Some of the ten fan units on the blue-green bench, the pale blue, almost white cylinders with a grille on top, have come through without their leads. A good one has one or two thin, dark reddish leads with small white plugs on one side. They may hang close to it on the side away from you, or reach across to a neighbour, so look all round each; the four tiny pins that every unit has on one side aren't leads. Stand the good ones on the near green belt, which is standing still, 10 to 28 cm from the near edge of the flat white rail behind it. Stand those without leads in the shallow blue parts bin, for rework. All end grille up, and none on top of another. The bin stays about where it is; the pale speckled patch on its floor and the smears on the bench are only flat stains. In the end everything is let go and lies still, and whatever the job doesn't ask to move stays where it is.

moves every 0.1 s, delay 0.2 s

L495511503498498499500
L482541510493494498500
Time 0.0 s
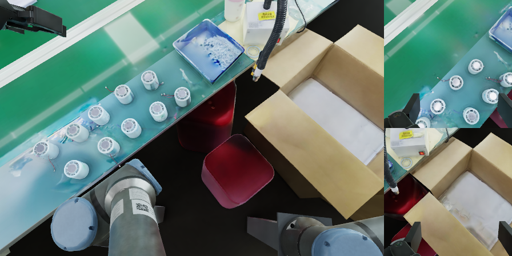C569 R600588320506588548599499489088 L418589338505588547599501487088

L467584516485488496500
L461622513479483495500
L465644502476481496500
L475647486475481498500
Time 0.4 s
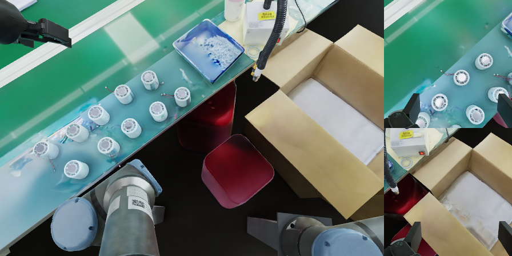C569 R600588320506588548599499489088 L410608342504593537600497497088

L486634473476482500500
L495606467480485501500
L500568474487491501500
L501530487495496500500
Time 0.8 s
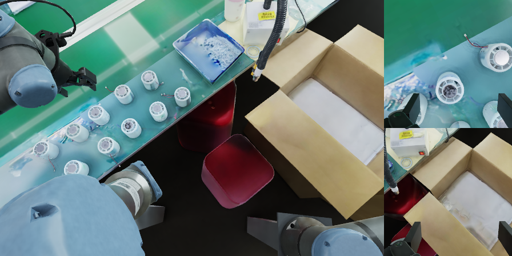C569 R600588320506588548599499489088 L402658337501600508598497522088

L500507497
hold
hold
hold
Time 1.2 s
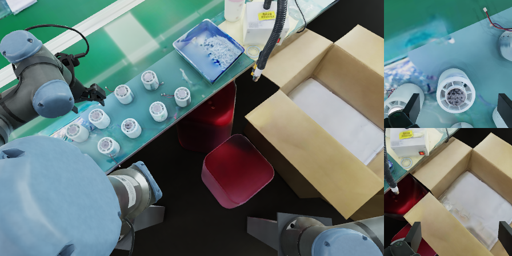C569 R600588320506588548599499489088 L402670332501600500596499528088

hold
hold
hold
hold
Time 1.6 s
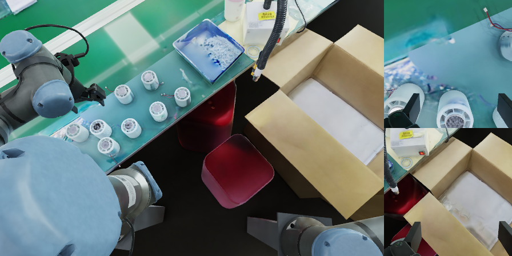C569 R600588320506588548599499489088 L402670332501600500596499528088

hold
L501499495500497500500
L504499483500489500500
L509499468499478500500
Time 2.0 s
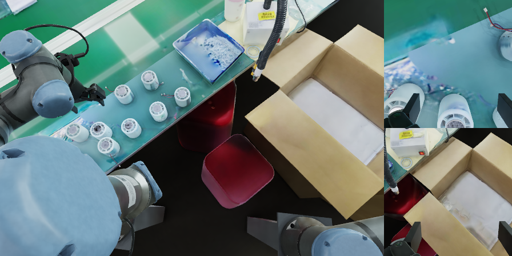C569 R600588320506588548599499489088 L402670332500600500596499528088

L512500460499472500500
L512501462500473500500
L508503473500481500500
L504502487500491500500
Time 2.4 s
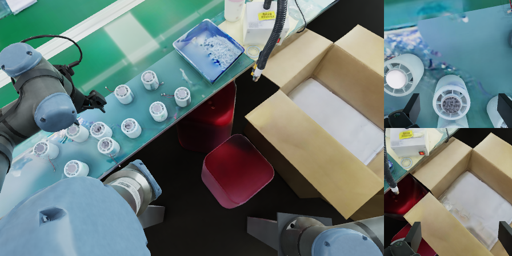C569 R600588320506588548599499489088 L405670321500600500586500552088

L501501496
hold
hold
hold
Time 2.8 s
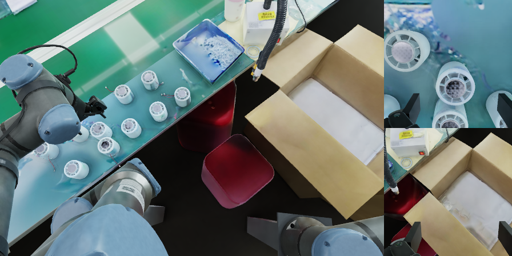C569 R600588320506588548599499489088 L406670316500600500579500562088

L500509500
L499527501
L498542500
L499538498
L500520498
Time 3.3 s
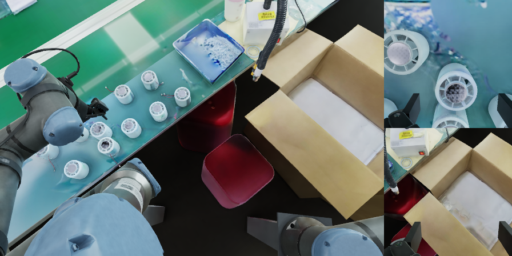C569 R600588320506588548599499489088 L406676316500600500579500562088

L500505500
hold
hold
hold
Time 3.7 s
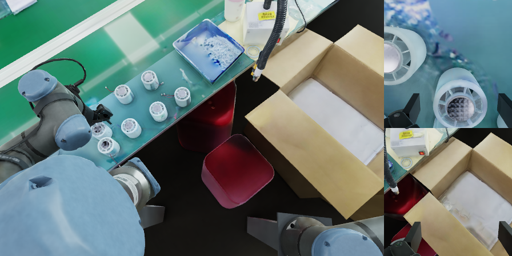C569 R600588320506588548599499489088 L406683316500600500579500562088

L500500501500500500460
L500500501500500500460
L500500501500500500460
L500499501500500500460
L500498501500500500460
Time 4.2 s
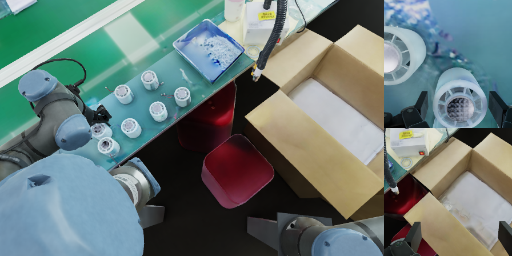C569 R600588320506588548599499489088 L406683316500600500579500562064

L500498500500500500460
L500488500500500500460
L500479500
L513468514
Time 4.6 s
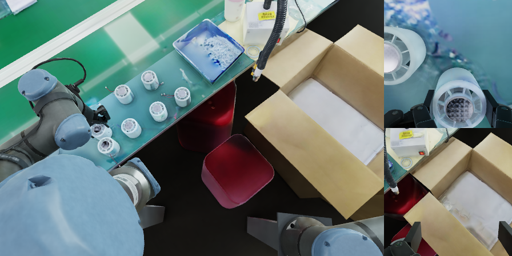C569 R600588320506588548599499489088 L406683316501600499579500562057

L526465527
L523475524
L510490510
hold
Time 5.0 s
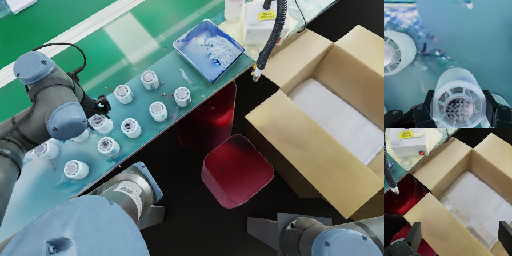C569 R600588320506588548599499489088 L411672321500600500579500562057

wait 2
L500498503
L501494511
L502488524
L504483538500499500490
L508479551
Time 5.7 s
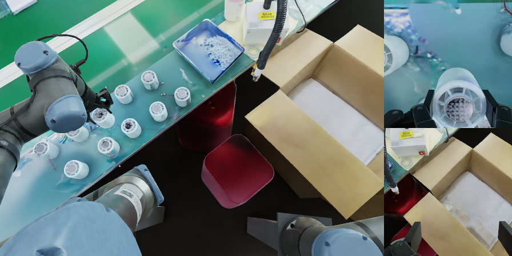C569 R600588320506588548599499489088 L413670325500600500579500562057

L514477562500498500490
L522476571
L532478578
L543482583500499500490
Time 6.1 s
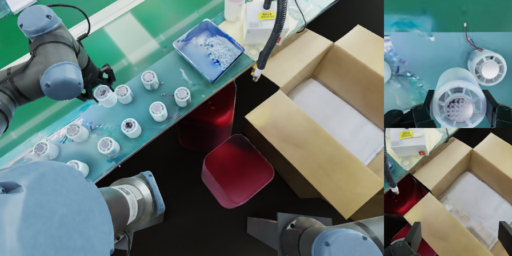C569 R600588320506588548599499489088 L416662344500600500578500563057

L554487585
L565492584500498500490
L575497580
L584503573500498500490
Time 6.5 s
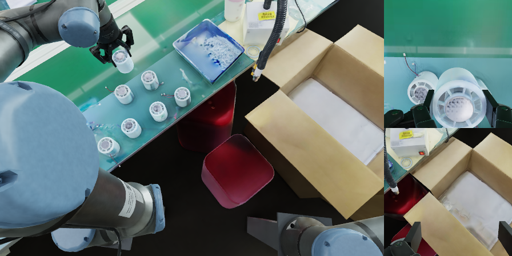C569 R600588320506588548599499489088 L433656374500600500577500564057

L590508564
L593512554500498500490
L592515543
L587517533
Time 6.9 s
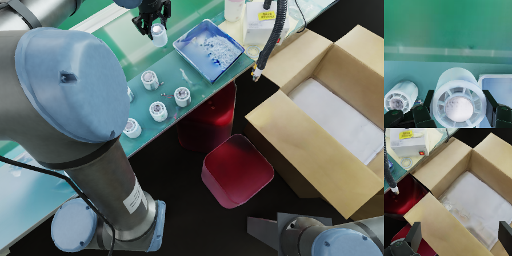C569 R600588320506588548599499489088 L463657400500600500575500566057

L578517523500499500490
L565515516
L549512509
L530508505
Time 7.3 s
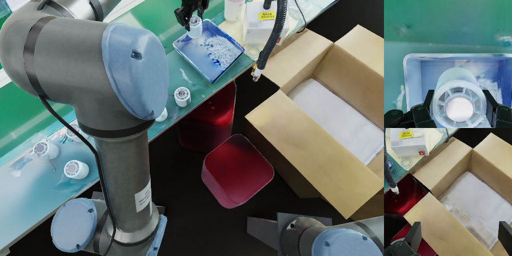C569 R600588320506588548599499489088 L494663412500600500574500567057

L513504502
L503501501
hold
hold
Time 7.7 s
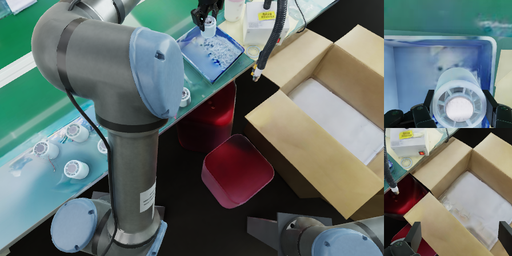C569 R600588320506588548599499489088 L504665414500600500574500567057

hold
L500513500
L500537500
L500547499
L500532499
L500510499
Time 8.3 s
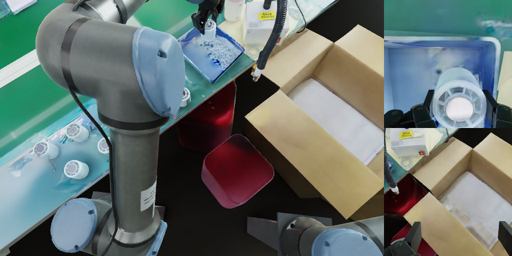C569 R600588320506588548599499489088 L505673414500600500574500567057

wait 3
L500501500
L500502500
L500503500
L500503500
L500504499
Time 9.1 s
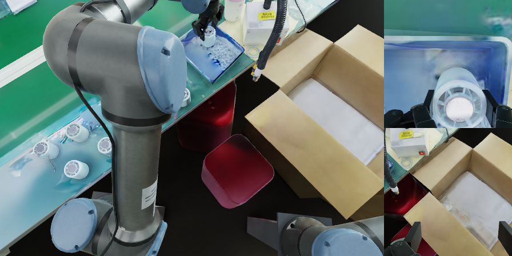C569 R600588320506588548599499489087 L505678414500600500574500567057

L500504500
L500504500
L500504500
L500503500
